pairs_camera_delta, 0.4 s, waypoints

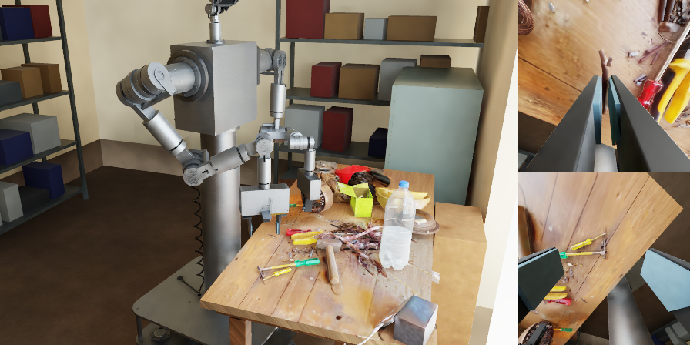R 17 187 1514, 0 94 34, -98 6 -17, 82. L 200 146 1923, -1 94 34, 26 33 -91, 5. Base. Camera 879, 0 -94 -34

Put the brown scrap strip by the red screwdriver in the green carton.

R: position x=+0 y=+0 z=+0 | L: position x=+120 y=-81 z=+42 rotation rx=-0.1 ry=+24.3 rz=+8.7 grip=-3 | base forward=+0 left=+0 turn_left=+0.0
